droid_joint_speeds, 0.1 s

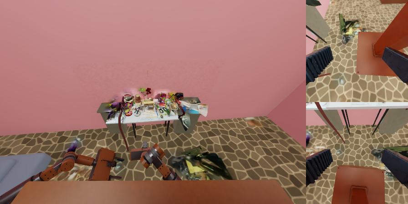R joints 112 -110 -134 -89 -20 92 37, 371 45 182, 55 5 -83, 9 -100 0, 88. L joints -80 -54 129 -124 -52 58 47, 273 200 136, 3 -71 -70, -100 -4 0, 88. Torso joints 98. Base. Camera 55 1 879, 75 -1 -66, -1 -100 1

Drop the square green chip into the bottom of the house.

[0.00, 0.00, 0.00, 0.00, 0.00, 0.00, 0.00, 0.00, 0.00, 0.00, 0.00, 0.00, 0.00, 0.00, 0.00, 0.00, 0.000, 0.051, -0.003, 0.00]
